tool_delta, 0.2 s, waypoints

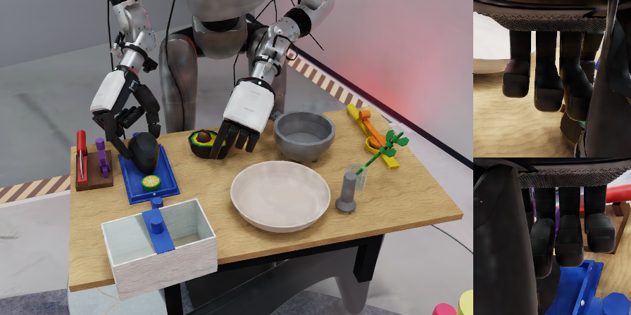R -200 650 874, 54 77 -34, -61 8 -78, 64, tips 7 70 201, -10 190 197, -14 78 131, -32 79 122, -51 87 115. L -33 672 895, -65 73 23, 33 1 94, 44, tips -53 -82 192, -71 -179 185, -50 -79 119, -66 -78 108, -83 -83 96. Camera 874, 0 62 79, 100 0 0

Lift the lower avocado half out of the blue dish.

R497500503500500500481t500500500i500500500 L500501500499500499480t500501500
